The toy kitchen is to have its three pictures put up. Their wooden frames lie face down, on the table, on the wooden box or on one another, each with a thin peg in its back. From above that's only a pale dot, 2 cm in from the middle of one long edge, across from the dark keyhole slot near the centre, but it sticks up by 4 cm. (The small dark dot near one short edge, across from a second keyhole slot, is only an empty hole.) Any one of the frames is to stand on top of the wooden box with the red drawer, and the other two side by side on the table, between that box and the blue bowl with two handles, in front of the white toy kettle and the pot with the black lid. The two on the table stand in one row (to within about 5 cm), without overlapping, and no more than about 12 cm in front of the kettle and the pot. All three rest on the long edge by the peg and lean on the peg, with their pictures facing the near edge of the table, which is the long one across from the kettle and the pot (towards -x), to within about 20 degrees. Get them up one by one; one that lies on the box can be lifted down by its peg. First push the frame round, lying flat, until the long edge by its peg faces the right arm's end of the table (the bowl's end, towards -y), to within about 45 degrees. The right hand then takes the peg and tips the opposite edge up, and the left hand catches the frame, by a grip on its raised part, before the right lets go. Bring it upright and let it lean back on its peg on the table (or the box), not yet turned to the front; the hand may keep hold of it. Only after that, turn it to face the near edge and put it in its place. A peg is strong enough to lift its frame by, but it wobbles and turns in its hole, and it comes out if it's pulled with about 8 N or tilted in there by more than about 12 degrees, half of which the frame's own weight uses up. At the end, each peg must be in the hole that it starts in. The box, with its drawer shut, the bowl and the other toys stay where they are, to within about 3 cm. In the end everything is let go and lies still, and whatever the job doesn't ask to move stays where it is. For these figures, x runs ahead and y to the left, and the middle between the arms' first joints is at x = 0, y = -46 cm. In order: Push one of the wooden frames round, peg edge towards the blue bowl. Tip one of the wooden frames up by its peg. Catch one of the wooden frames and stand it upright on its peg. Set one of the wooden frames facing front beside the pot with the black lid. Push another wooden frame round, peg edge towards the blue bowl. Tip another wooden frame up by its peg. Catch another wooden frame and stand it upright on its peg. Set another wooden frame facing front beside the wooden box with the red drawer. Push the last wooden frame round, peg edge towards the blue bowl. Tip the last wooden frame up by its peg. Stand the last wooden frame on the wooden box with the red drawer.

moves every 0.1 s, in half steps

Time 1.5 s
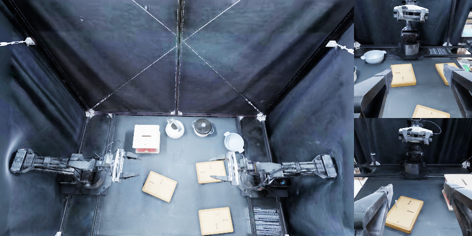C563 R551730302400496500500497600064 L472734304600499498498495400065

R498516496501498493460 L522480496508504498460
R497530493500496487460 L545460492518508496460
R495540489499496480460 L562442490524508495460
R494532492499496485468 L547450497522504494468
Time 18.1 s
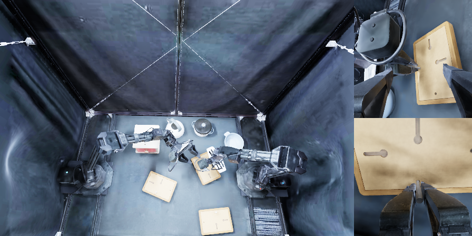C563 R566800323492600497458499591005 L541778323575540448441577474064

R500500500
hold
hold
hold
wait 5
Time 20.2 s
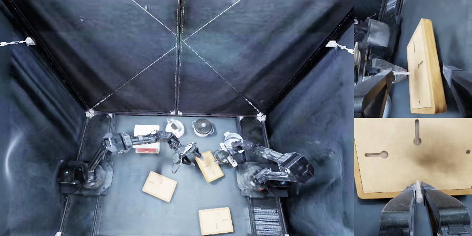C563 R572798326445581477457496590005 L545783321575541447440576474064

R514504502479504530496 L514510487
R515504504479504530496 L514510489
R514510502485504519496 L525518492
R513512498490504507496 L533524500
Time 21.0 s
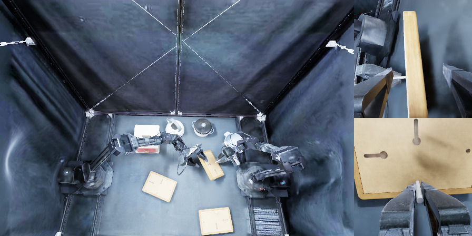C563 R574798327430565471459497591005 L553790320574541447440576474064

R514514498 L516510497
R513514498 L515504499
R514514498 L517498498
R514514498 L518500500
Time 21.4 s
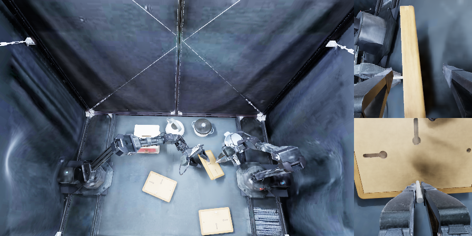C563 R574798328430565471459497591005 L556791321574541447440576474064

R514514498 L516500501
R514514498 L516498497
R514512498 L515496499
R512512497 L510496497
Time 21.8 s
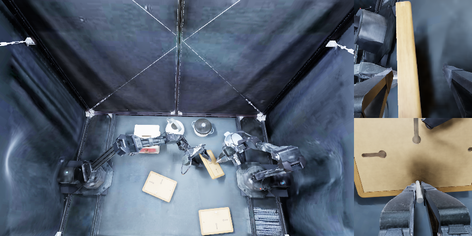C563 R575798328430565471460497592005 L559792322574541447440576474064

R511512495 L505496493
R509512496 L502496495
R509512496 L502492495
R509512496 L501494493
R509512496 L501494493
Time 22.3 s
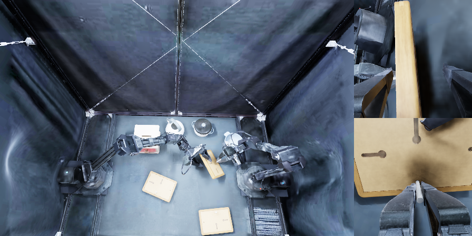C563 R575798328430565471460497592005 L559792322574541447440576474064

R509512496 L500492496
R511512495 L499496498
R509512496 L500494500
R509512496 L501494502
R510512493 L501494502
R509512496 L500494500
R509512496 L501494502
R509512496 L502494504
R511512495 L501496502
R511512495 L501494502
R510512493 L501496502
R509512496
R509512496 L500496500
R510512493
R509512496
R509512496
R509512496
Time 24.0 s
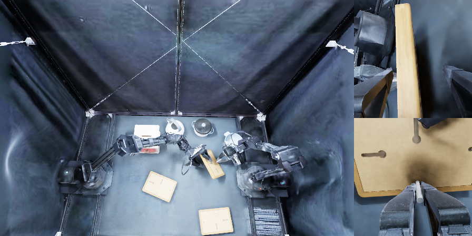C563 R575798328430565471460498592005 L559792321574541447440576475064

R509512496
R509512496
R509512496
R509512496 L500500500500500500460
R510512493 L498502501500500500460
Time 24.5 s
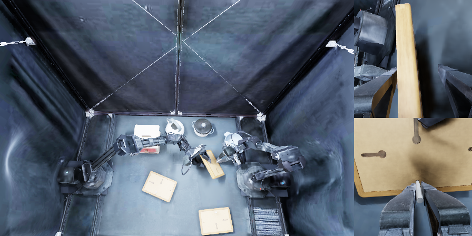C563 R575798328430565471460498592005 L559791321574541447440576474042

R509512496 L499500498500500500460
R511512495 L497506499500502500477
R511514495 L495512498501502502489
R512514497 L496514500501502502489
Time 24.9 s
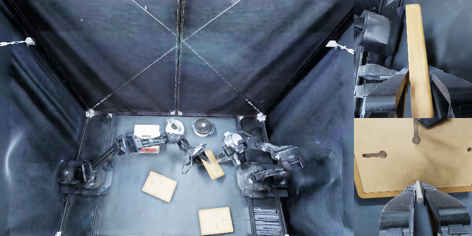C563 R575798328430565471460498592005 L560790321575540447441576474021

R512514497 L496512497501502502489
R511512495 L495512498
R512514497 L495514498
R513514496 L495514498
R512512497 L496512497
R512512497 L495514498
R512514497 L496510497
R512512497 L495514498
R512514497 L496512497
R508508498499498498536 L496512497
R502502499499500498536 L496510497
R500500496498500501526 L496510497
R498496496498500501507 L497512499
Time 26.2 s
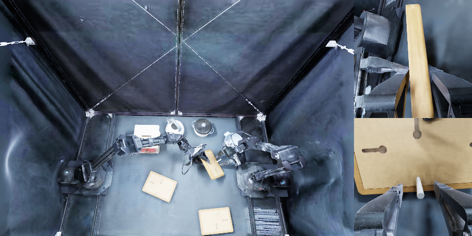C563 R576799328431566471460498592039 L559790321575540447441577475021

R514472502500498500500 L497512499
R529448508502496499500 L498510501
R536430516505496502500 L498508501
R524428499518490496500 L495488498494500514490
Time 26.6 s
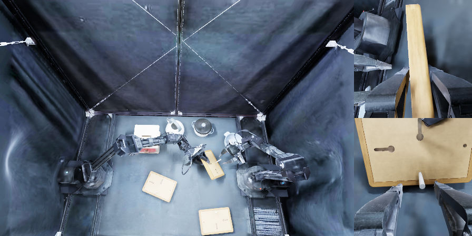C563 R580791328432568472459497591039 L559790321574541447440576474021

R509432478530486488500 L490472498487500528490
R494436456535482485500 L481458493484500536490
R485438445536480487500 L473452491484500536490
R487458464525486492500 L481460493491502522490
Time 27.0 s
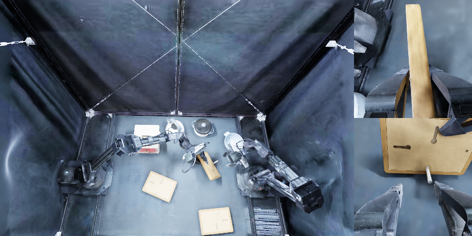C563 R580781321441578481451484586039 L555787319564551442425557467021

R485466460515488490500 L476460492491502522490
R483468455508492485500 L467454487488500526490
R477468438505488482500 L456448483486500531490
R473470435503490483500 L450450480484500532490
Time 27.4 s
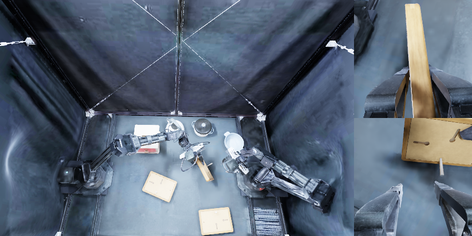C563 R578777311450584482447486584039 L548785317552558437415537463021

R470470437501494484500 L448454480484500532490
R467472436499494485500 L447454477483500530490
R467476432500494487500 L448460480483498530490
R465478428501496488500 L450464480483498530490
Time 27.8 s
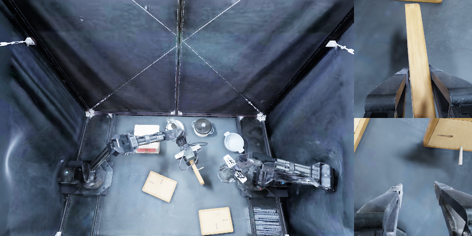C563 R574774301457588480445492583039 L540783313540562432409515461021

R472482447501496493500 L467468487489500519490
R474488446502496495500 L473472491490500516490
R473488440501500493500 L473476491489498519490
R474488433500496496500 L476478492488498517490
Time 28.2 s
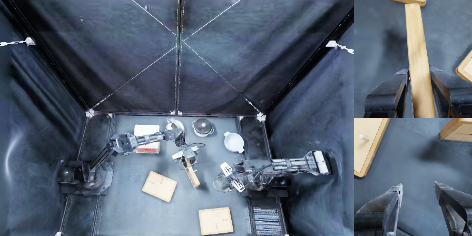C563 R571773290463591480446496584039 L533783311529563428408497460021

R480492427500494496500 L481480498488498517490
R482496426503498496500 L485488496489498519490
R482498422503496496500 L489494501489498519490
R485496441 L497496504492498511490
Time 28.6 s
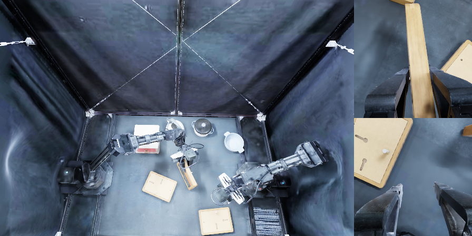C563 R569774277467592480445499583039 L529783309521561424410482461021

R488500452502496499500 L501496506493498508490
R489502459502498499500 L505498506493498508490
R493502457502498499500 L506498508493498508490
R492500461 L505502506495498507490
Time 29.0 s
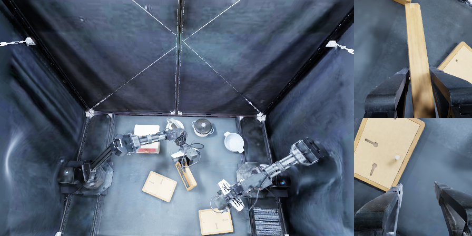C563 R570776269470593481444499583039 L528784309516560421412473461021

R492496469500498500500 L506500504495498504490
R490496474 L506500504
R491496476 L506500504496500502490
R491496476501498502500 L506500504496498502490
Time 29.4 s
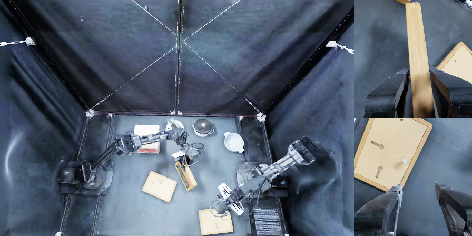C563 R570777266471594481444500583039 L528785309515559420413469461021

R491494476 L503502501495500504490
R491494478 L504504503
R490492483 L504504503
R489490487 L504504503
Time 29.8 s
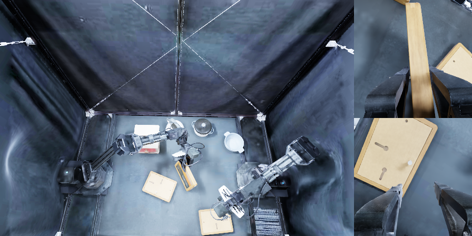C563 R570778263472594482444499583039 L528785309514558420414467462021

R489490490 L502504504
R489488490 L503502501
R489490492 L503504501
R489490492 L503504501
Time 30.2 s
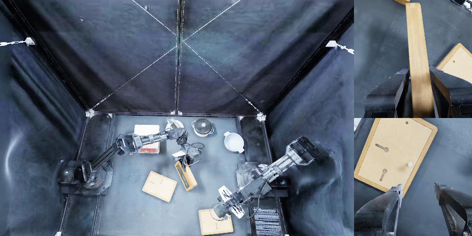C563 R570778263471594481444499583039 L528785309514558419414467462021

R490492494
R496496497
R498496496
hold
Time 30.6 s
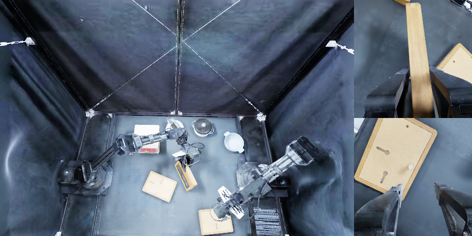C563 R569777262471594481443499582039 L528785309514557419414467462021

hold
hold
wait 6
L501502502500500500518
L500502500500500500518
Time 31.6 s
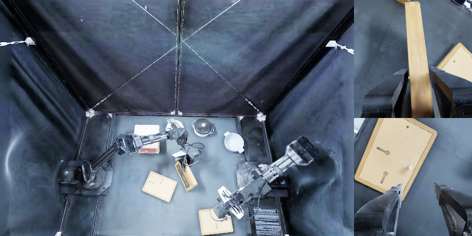C563 R569777262470594481443499582039 L528786309513557419414466462030

L501500502500500500513
L503494501
L502494499
L503494501
L500494500
L500494500
hold
L501494497
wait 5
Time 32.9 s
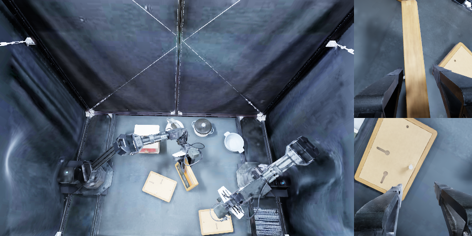C563 R569777262470594481443499582039 L529786309513558419414466462037

L500498500502500499471
L500498500502500499471
L501498502500498500483
L500496500500500500489
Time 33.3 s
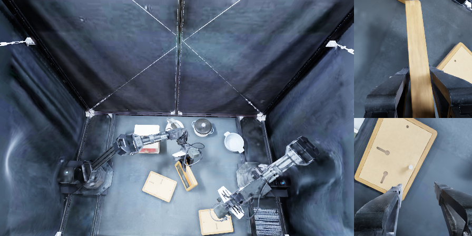C563 R569777262470594481443499582039 L529786309513558419414466462021

L500496500500500500489
L500498500500500500489
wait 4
L511476514500486500490
L523454529500472500490
L534454548501460497490
L538472560499454498490
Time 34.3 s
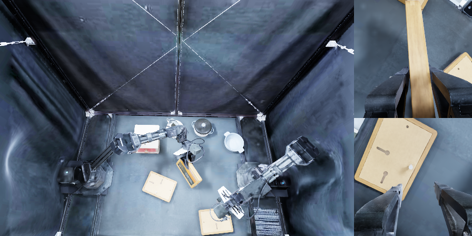C563 R569777262470594481443499582039 L533780314526559423421467448021

L541490562499450498490
L542498560497450499490
L543500557497452499490
L543498557497452499490
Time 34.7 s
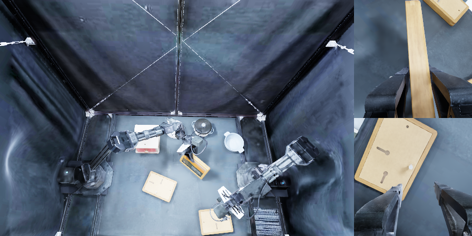C563 R569777262471594481443499582039 L541780324547559434439467428021

L544496559499452498490
L543498561499452498490
L543498561499452498490
L543496561499450498490
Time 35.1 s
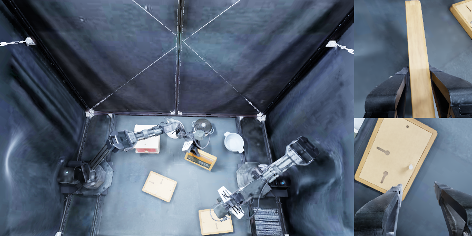C563 R569777262471594481443499582039 L548780332562558447459467415021

L543496561499450498490
L544498559501452497490
L541500558502452499490
L538500555502456499490
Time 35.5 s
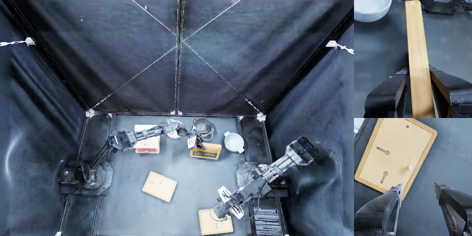C563 R569777262471594481443499582039 L556780345576558471490466407021

L526498532504472498490
L518508527504486498490
L512516525
L511522528
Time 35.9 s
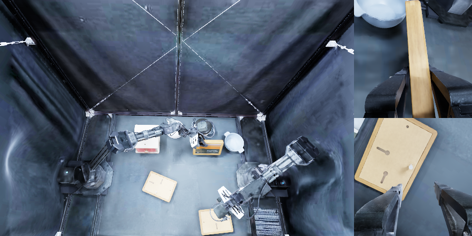C563 R569777262471594481443499582039 L559779348579557478497467406021

L509528527
L505528529
L503526530
L502526528
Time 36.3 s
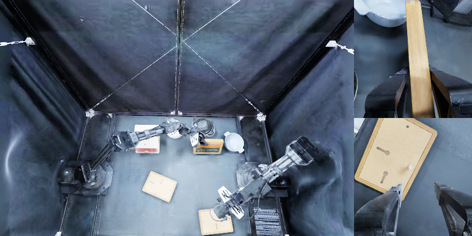C563 R569777262471594481443499582039 L560782351579558478498467406021

L504524527
L504524522
L503520521
L502518517
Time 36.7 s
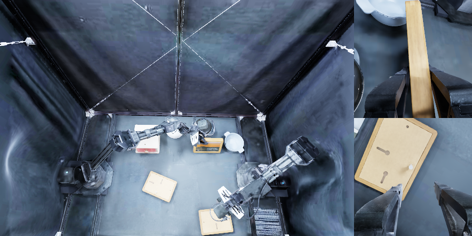C563 R569777262471594481443499582039 L560783353579558478498467406021

L501514515
L502512513
L501512511
L503512510
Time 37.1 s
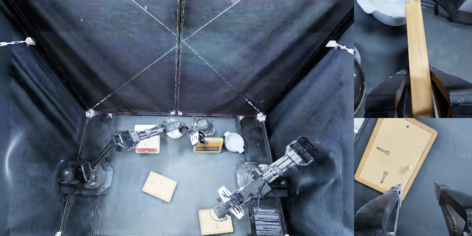C563 R569777262471594481443499582039 L560784354579558478498467406021

L500510509
L501506506
L500500504
L500500504
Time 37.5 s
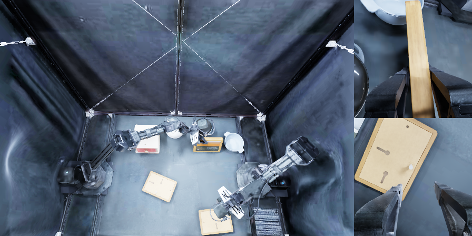C563 R569777262471594481443499582039 L560785355579558479498467405021

hold
hold
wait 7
R500500500501500497461 L500500500500500500520
R500500500501500497461 L499500498500500500520
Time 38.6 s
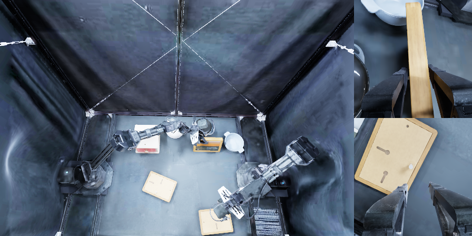C563 R569777262471594481443499582016 L561785355579557479498467406032

R498500501500500500475 L500502500500500500514
R498500501500500500494
L499504498
L499504498
hold
L497504499
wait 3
R479496497 L495474509
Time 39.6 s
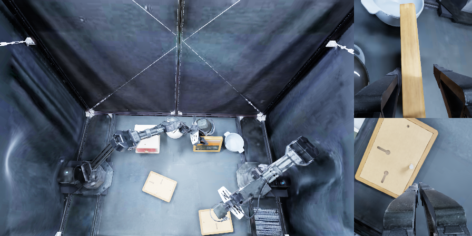C563 R568777262471594481443499582000 L560785355579558479498467406039

R460492490503500501500 L493446517
R448488489 L493422528
R437488488504498503500 L476408520510506497500
R425488487504498505500 L462402505519514498500
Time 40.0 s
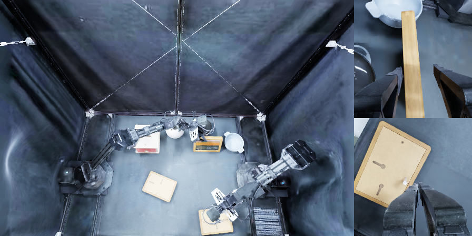C563 R561775260471594482442498582000 L558779357577559477498467406039

R447490492 L470424499516510497500
R446492493504498503500 L465458477520514499500
R432492493 L454482460525520501500
R447494497 L466484466519516502500
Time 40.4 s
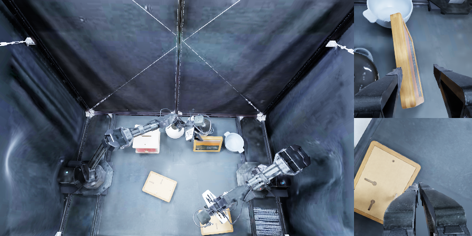C563 R548774258470594484441495581000 L551770355575562478487481403039

R445498497504500503500 L462484458521518501500
R434498496 L452492446523524502500
R448498498 L462490458518518500500
R445498502504498503500 L459494456518518500500
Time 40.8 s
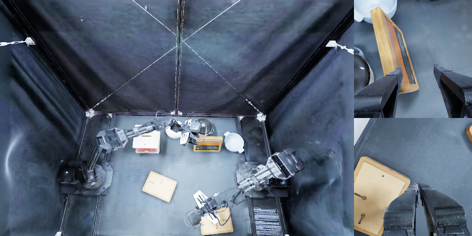C563 R539775258470594486441493580000 L544769349572566477475494403039

R437498499 L449506449521522503500
R449498500 L458502458517518503500
R445500506502500504500 L455508453515520504500
R440502505503500505500 L443516452518524505500
